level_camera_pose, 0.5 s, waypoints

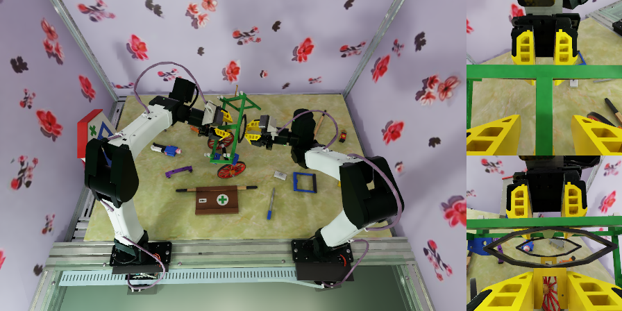R 50 629 461, -97 9 23, 19 -31 93, 24. L -20 617 469, 92 38 -7, -20 31 -93, 41. Camera 847, 0 86 50, 100 0 0
R512657365403509523519469593024 L495654367592538493480531407041

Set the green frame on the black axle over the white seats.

R512657365403510524520469593000 L495654368592538493480531407000
